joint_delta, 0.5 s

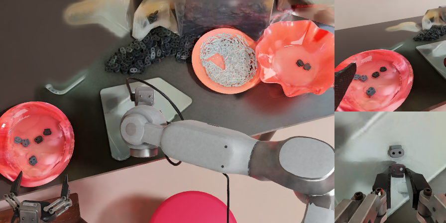R joints 18 70 -76 82 143 -11 61, 574 -18 33, 34 -1 -94, -4 -100 0, 21. L joints 101 -65 -28 -127 -20 7 -8, 419 218 146, 95 -12 -28, -12 -99 1, 100. Camera 147 -53 1376, 31 -2 -95, -5 -100 0

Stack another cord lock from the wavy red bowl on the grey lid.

R500510502469501481490494
